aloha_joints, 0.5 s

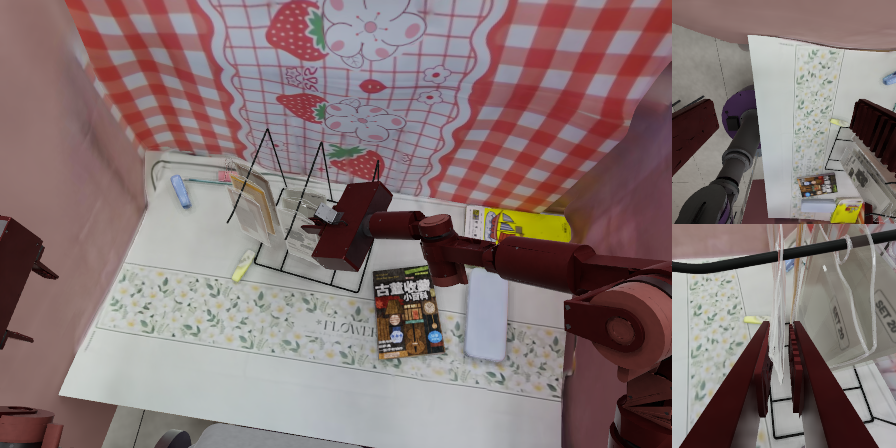R joints 45 99 -53 -96 -103 12 -123, 484 64 239, 20 71 -67, 96 -28 -1, 9. L joints 75 -69 -88 -116 -157 74 -98, 227 441 385, 1 1 -100, 100 -1 1, 92. Camera 85 -44 1146, 41 6 -91, 14 -99 0
[1.311, -1.196, -1.539, -2.029, -2.738, 1.288, -1.710, 1.00, 0.782, 1.730, -0.926, -1.673, -1.805, 0.218, -2.138, 0.09]

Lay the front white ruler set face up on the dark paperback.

[1.311, -1.196, -1.539, -2.029, -2.738, 1.288, -1.710, 1.00, 0.772, 1.692, -0.885, -1.702, -1.858, 0.187, -2.142, 0.00]
